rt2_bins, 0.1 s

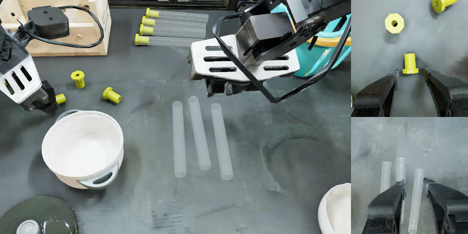R 71 -78 71, 37 21 -91, 20 -97 -14, 24. L 89 222 19, 22 -27 -94, -78 -63 0, 34. Camera -266 1 426, 62 -2 -78, 0 -100 2

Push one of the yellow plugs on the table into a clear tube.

0 123 126 127 131 127 122 163 128 128 128 128 128 128 127
